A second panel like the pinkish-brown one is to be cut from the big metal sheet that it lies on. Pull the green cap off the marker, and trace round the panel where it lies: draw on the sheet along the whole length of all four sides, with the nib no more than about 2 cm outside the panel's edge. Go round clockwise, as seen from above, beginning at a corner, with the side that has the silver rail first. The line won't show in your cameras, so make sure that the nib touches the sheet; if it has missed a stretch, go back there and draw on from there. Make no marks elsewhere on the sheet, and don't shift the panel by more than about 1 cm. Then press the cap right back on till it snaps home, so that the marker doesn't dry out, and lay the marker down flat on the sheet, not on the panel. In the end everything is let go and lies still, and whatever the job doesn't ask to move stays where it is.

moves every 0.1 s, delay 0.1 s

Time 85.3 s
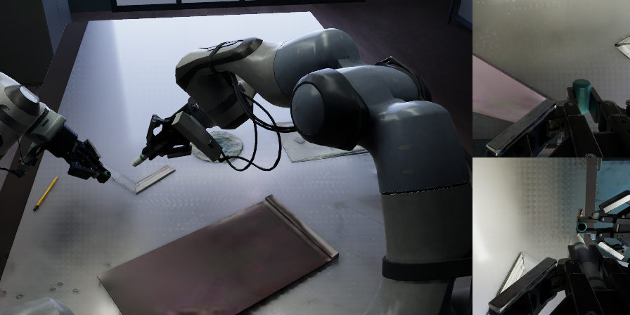C534 R443670506424565502435424496019e544583408 L417688508564576500499500600019e387591397

R479499506499503505490
R481498508499503506490
R482495510499503506490
R481494511499503506490
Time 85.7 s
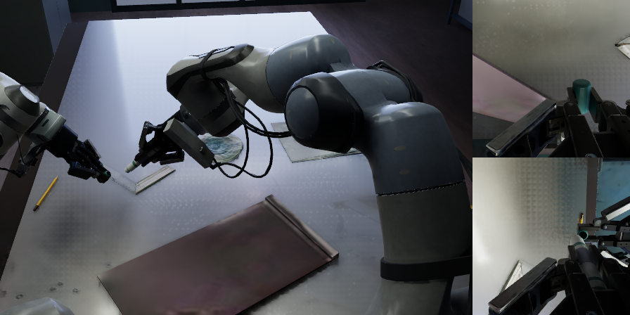C534 R439673505424566502434425496019e542585409 L417688508564576500499500600019e387591397

R480494511500503506490
R480494511500503506490
R480494510500503505490
R481494510500503505490
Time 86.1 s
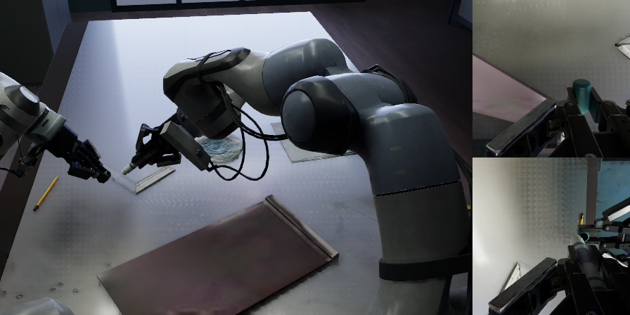C534 R437675505424565501435424496019e541587410 L417688508564576500499500600019e387591397

R483492510500503505490
R486491510499503505490
R488490510499503505490
R490489509499503505490
